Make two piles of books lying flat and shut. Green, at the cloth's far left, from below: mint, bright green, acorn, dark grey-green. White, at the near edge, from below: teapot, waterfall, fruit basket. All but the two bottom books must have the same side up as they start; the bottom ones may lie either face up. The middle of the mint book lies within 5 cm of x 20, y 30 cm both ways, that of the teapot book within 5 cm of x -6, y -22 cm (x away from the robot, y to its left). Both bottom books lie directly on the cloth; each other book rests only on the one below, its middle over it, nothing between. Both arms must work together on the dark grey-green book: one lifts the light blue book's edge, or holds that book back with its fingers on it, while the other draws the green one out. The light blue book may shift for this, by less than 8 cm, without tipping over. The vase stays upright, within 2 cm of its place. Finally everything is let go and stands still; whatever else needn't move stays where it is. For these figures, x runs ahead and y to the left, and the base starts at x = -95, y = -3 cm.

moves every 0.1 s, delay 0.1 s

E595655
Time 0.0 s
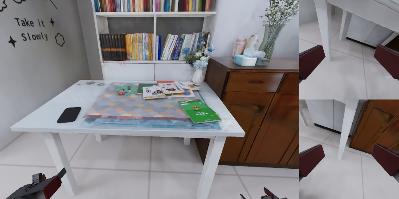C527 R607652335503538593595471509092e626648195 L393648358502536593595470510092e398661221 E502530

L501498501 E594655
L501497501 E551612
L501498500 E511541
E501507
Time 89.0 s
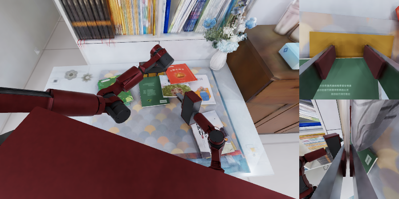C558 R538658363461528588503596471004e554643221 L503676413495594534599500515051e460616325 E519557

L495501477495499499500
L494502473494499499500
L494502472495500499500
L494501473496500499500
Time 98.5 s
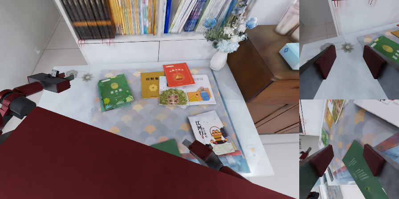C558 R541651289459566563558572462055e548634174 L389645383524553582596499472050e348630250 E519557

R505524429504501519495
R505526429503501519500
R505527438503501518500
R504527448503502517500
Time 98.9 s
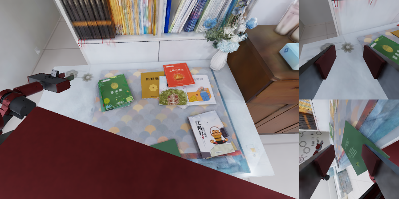C558 R543660261444548567537587468050e565618137 L389645383524553582596499472050e348630250 E519557

R503532467505501513500
R502538483507500510500
R502531494506501507500
R501521498504501505500
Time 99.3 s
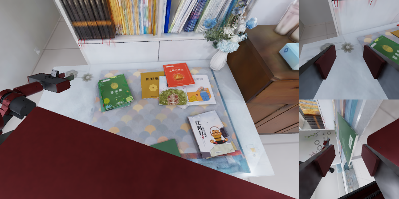C558 R544674249438532571522595477050e574613129 L389645383524553582596499472050e348630250 E519557

R500510500502500503500
R500502501
hold
hold
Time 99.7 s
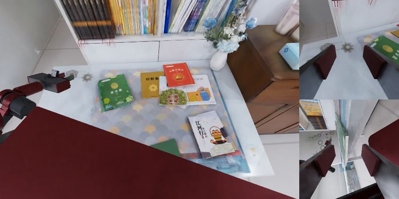C558 R544678248437528572518596479050e573616132 L389645383524553582596499472050e348630250 E519557

hold
R496501503
R493501508
R488501514500500500490
R484501518500500500490
R487500516500500500493
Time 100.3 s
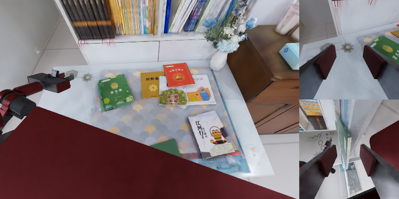C558 R541678253437527573517596479042e572618134 L389645383524553582596499472050e348630250 E519557

R490499512500500499495
R495500506500500499462
R499500502500500500463
R500500500500500500487
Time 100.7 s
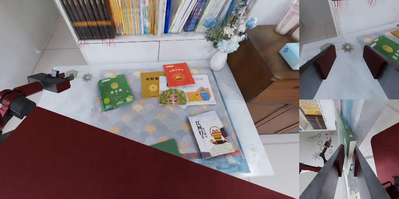C558 R537678257437527572518596479012e569620137 L389645383524553582596499472050e348630250 E519557

R500500500500500500491
R500500500500500500491
R500500500500500500491
R499494500
R499487501
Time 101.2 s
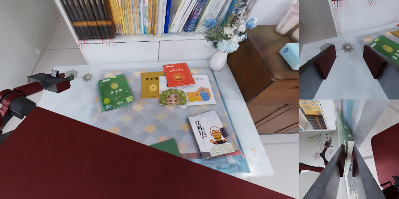C558 R537677257437527572518596479010e569620136 L389645383524553582596499472050e348630250 E519557

R498473503
R497463504
R494464515500500500494
R492467525
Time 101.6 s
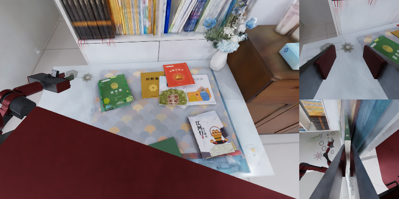C558 R536666259437527573517596478005e569618135 L389645383524553582596499472050e348630250 E519557

R489472541
R486476553
R488479551
R489481544
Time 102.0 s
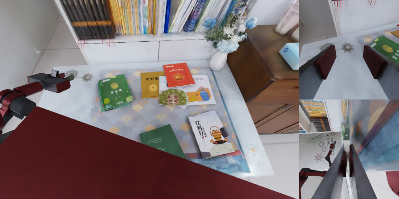C558 R531656277437529572518596478004e565627146 L389645383524553582596499472050e348630250 E519557

R492487530
R496492518
R498496508
R499498502
